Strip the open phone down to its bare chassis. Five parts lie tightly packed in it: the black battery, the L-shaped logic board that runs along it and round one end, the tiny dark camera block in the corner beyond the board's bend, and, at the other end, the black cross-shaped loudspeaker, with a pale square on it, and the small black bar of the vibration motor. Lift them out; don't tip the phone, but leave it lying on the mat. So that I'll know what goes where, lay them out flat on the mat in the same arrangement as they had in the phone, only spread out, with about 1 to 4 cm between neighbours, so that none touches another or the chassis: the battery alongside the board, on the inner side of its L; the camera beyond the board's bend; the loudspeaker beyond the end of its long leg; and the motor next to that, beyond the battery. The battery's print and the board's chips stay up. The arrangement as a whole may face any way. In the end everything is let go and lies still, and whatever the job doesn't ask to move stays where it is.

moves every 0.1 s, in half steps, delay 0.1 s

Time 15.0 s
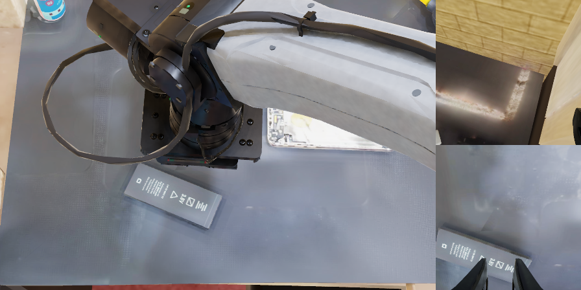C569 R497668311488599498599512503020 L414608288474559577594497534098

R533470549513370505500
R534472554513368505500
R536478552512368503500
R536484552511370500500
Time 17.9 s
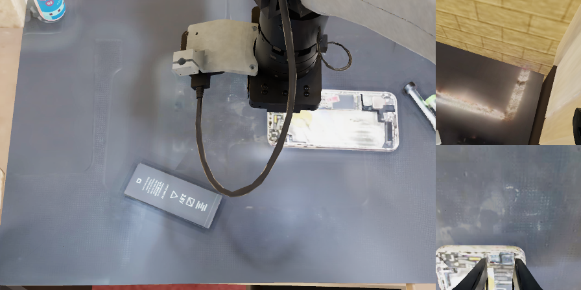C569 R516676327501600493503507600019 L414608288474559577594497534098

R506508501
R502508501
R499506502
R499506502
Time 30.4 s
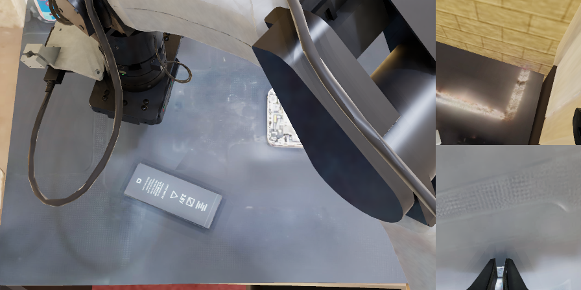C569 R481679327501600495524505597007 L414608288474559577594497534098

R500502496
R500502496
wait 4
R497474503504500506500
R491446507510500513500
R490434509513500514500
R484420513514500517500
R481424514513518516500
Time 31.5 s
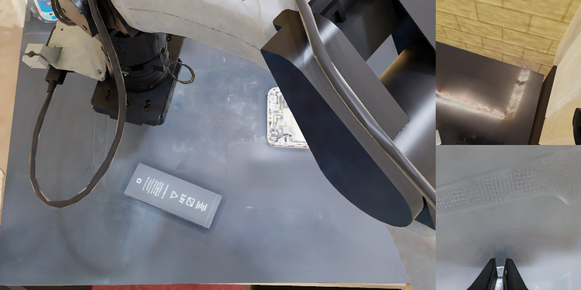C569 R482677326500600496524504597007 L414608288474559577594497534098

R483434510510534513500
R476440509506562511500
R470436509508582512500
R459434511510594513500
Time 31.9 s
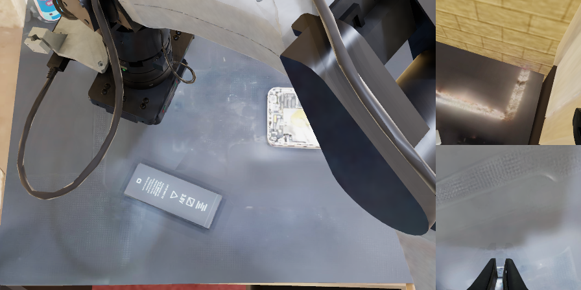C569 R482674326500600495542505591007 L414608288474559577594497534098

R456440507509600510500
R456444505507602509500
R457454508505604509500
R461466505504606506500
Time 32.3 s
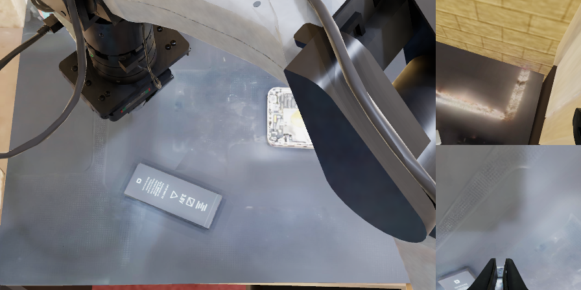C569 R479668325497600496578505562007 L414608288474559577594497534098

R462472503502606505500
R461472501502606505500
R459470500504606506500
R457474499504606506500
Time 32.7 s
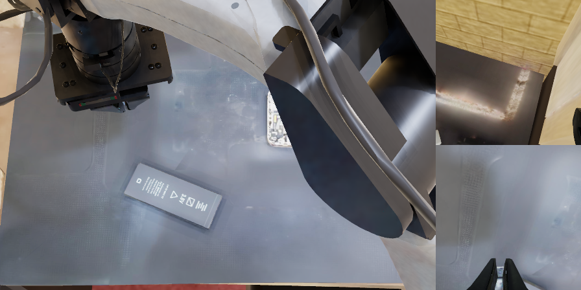C569 R477667324498600496599502516007 L414608288474559577594497534098

R458478497501608507500
R462508508503580508500
R468538519504550506500
R474548521504526506500
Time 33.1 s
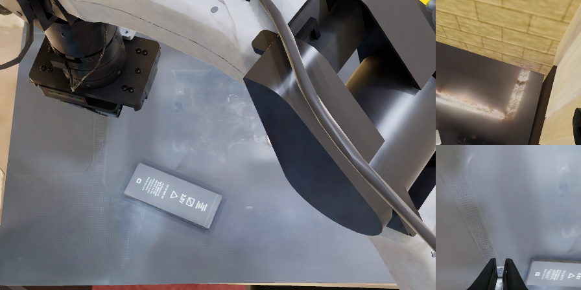C569 R474669324497600497596502471007 L414608288474559577594497534098

R487550514501514503500
R493534510502510501500
R493522510504506502500
R493512512504504502500
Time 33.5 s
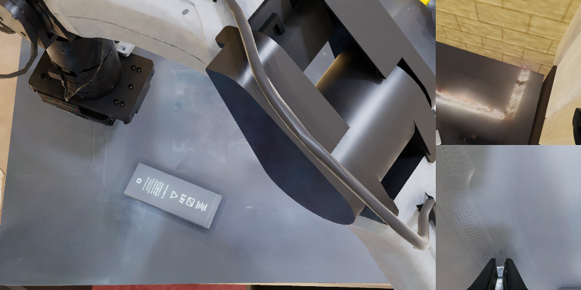C569 R472678325496600497593502464007 L414608288474559577594497534098

R495506511
R495502511
R495500511
R495500511
R495500511
R493500510
R495500511
R495500511
R493500510
R495500511
R495500511
R495500511
R495500511
R495500511
R493494510505504504517
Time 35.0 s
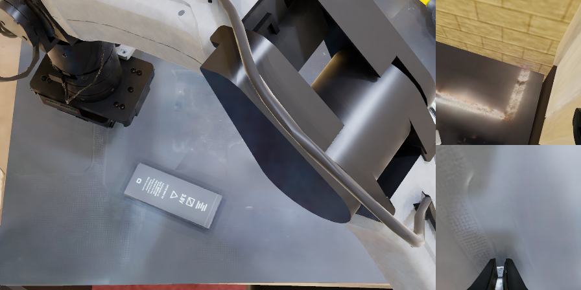C569 R472679325496600497593502463007 L414608288474559577594497534098

R493484510507504505517
R493462510509502510509
R491438511512502514500
R490426513513502516500
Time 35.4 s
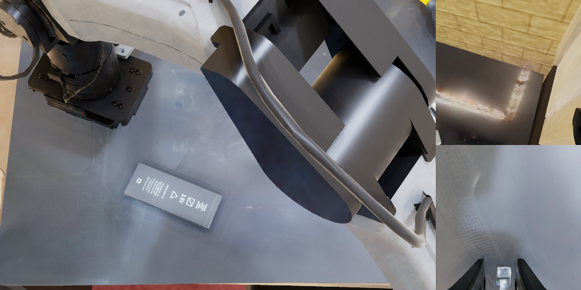C569 R471679326495600498593504463023 L414608288474559577594497534098

R487412514516502518500
R513412510513498514500
R542418505511494511500
R584432501508486508500
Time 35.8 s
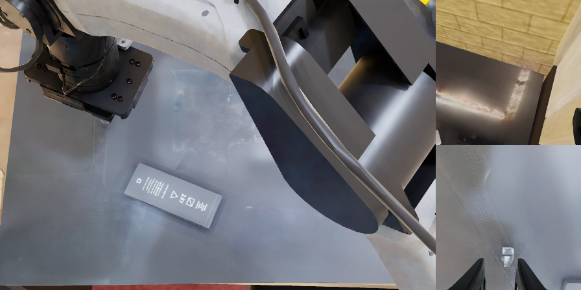C569 R472673326491600501592509463023 L414608288474559577594497534098

R613442500507482505500
R624450499507476505500
R625456497507472505500
R624464494507470505500
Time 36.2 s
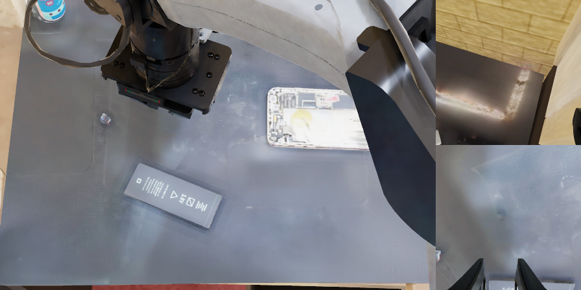C569 R489669325492600500594507466023 L414608288474559577594497534098

R624470494507468505500
R624476494507468505500
R624478494507466503500
R622484493507464503500
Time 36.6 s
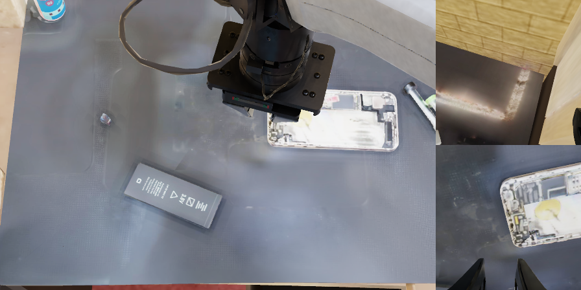C569 R512668322493600497596506474023 L414608288474559577594497534098

R622486493507464503500
R622496493506464501500
R622504495506462501500
R578510501508468501500
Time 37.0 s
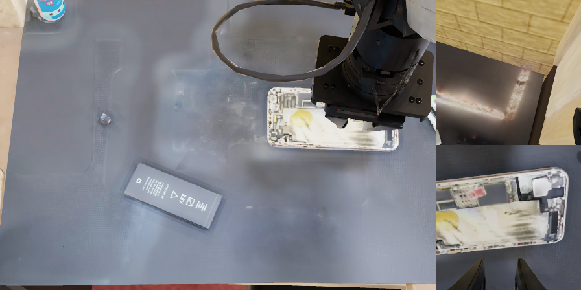C569 R537669320493600494599506484023 L414608288474559577594497534098

R536512507508474501500
R511510511510482502500
R507512509508490501500
R508512506504496500500
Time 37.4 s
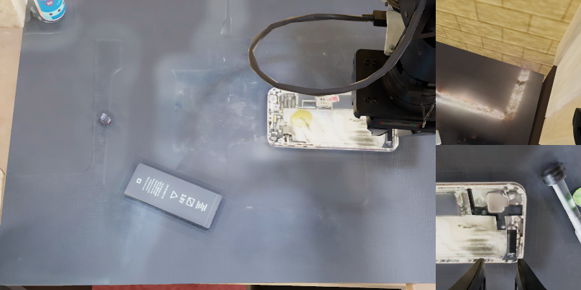C569 R544674320493600495600507494023 L414608288474559577594497534098

R507512505
R505506504
R505498504
R504494506
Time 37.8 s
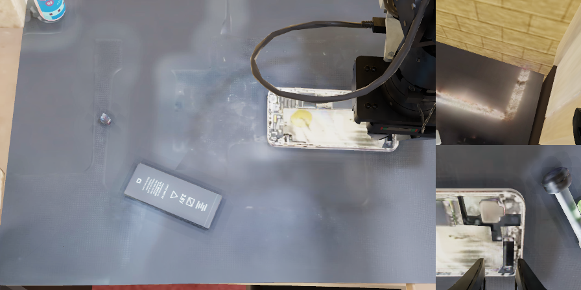C569 R545676320493600495600507494023 L414608288474559577594497534098

R504492506
R504492506
R504492506
R504492506
R504492506
R501492507
R501492507
R501492507
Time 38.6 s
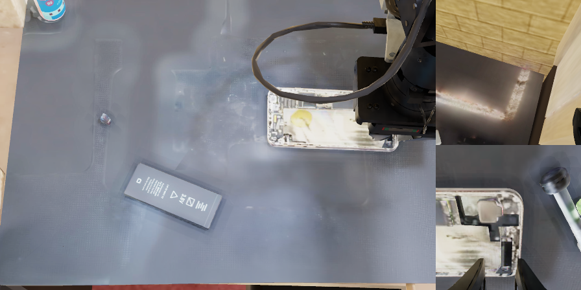C569 R545677320493600495600507495023 L414608288474559577594497534098

R501492507
R499492506
R499496506
R499498506
R499498506
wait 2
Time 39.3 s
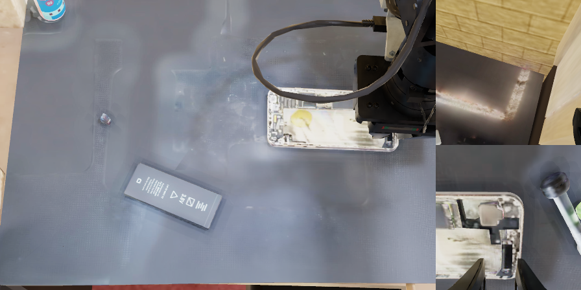C569 R545677321493600496600507495023 L414608288474559577594497534098

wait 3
R501500503503500499491
R501500503503500499491
R500502500
hold
hold
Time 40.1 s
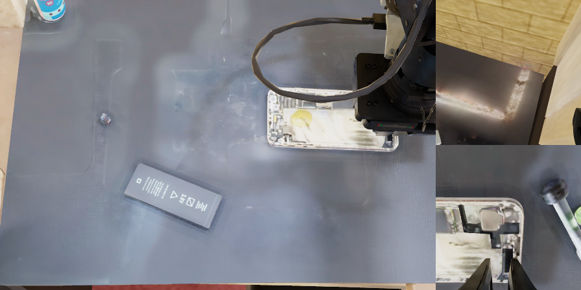C569 R545677322493600497600507496014 L414608288474559577594497534098

R500502496
R500502496
R499502497
R500504500
R501506498
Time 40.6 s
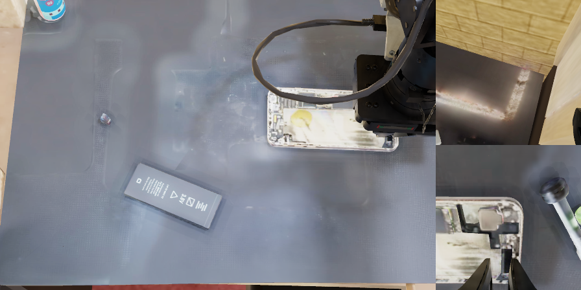C569 R545677321493600497600507495014 L414608288474559577594497534098

R500508496
R500510496
R499510497
R499510497
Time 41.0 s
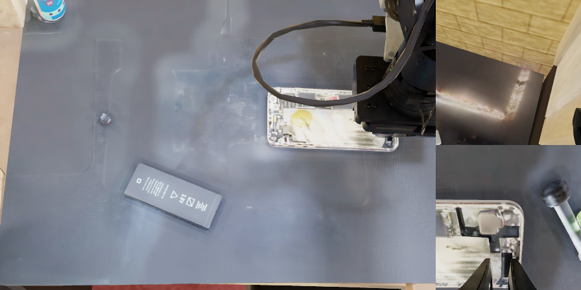C569 R545678322493600498600507496014 L414608288474559577594497534098

R500510496
R501508494
R501508494
R501508494
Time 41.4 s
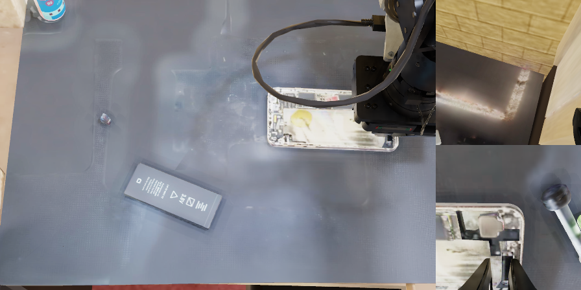C569 R545678322493600499600507496014 L414608288474559577594497534098

R501508494
R501508494
R501508494
R501508494
R501506494
R501506494
R501506494
R501506494
R501506494
R501510494
R501514494
R501512494
R501512494
R501508494
R501504494
R502504494
R502504494
R501504494
R501504494
R501504494
R502504494
R502504494
R501504494
R501504494
R501504494
R501504494
R501504494
R501504494
R502506494496500500495
R502506494496500500495
R500506496497500501493
R500506496497500501495
R498506495497500503495
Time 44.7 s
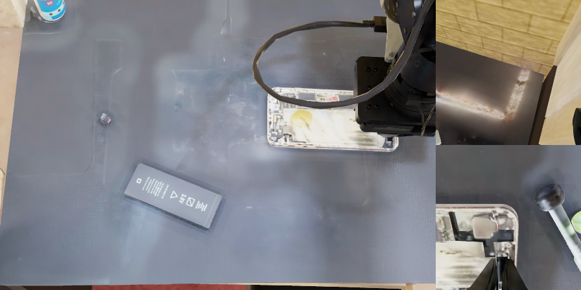C569 R546678322495600499600505496007 L414608288474559577594497534098

R498506495497500503495
R499506493
R499502493
R499502493
R498502495497500503504
R498502495
R498502495
R498502495
R498502495
R498502495
R498502495
R498502495
R498502495
R498502495
R498502495
R498502495
R498484504503500503490
R496464514509500504500
R496450520517500505500
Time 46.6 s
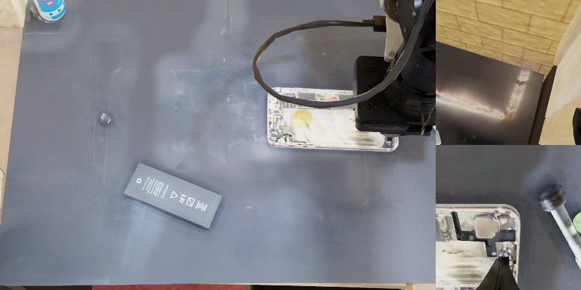C569 R545678322494600499600506496000 L414608288474559577594497534098

R495438526524500506500
R489434515511496505523
R486436492491494501523
R487464505495496502514
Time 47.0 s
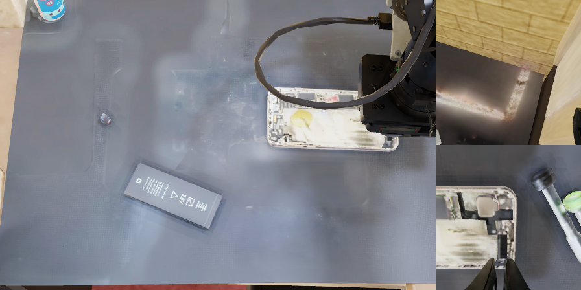C569 R546674320494600500600506496009 L414608288474559577594497534098

R489492530507498505500
R492510529507500503500
R497512523507502505500
R497506512505502504500
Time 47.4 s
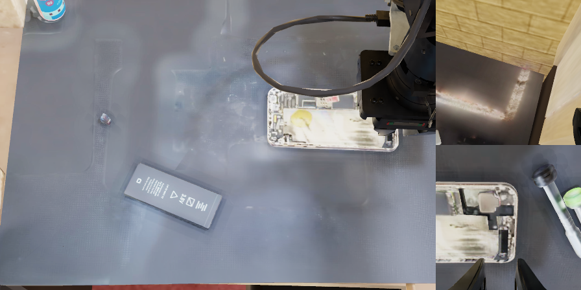C569 R545673320495600495600505496023 L414608288474559577594497534098

R498498506
R497494507
R496492509
R496492509
R496492509
R496490509
R497490507
R497492507
R497492507
R497492507
R497492507
R497492507
R499498508
R499504506
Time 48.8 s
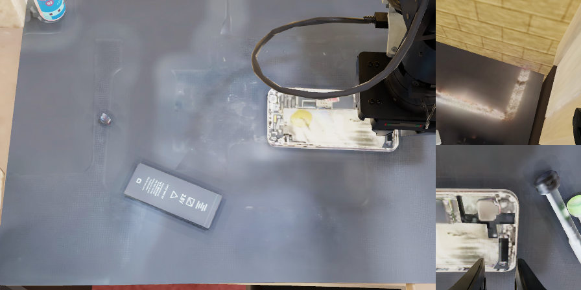C569 R545675321495600495600505496023 L414608288474559577594497534098

R498506504
R497510497
R498514495
R499512493
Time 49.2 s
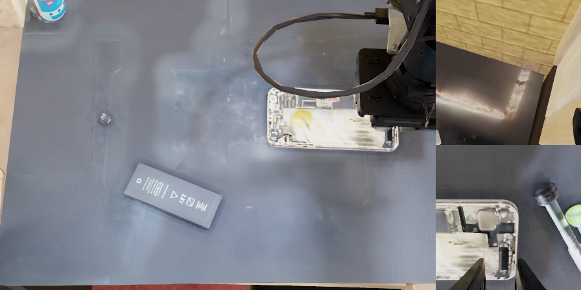C569 R545675322494600498600506496023 L414608288474559577594497534098

R499508493
R498506495
R498504495
R498504495
R498504495
R498504495
R498504495
R498504495
R499504497
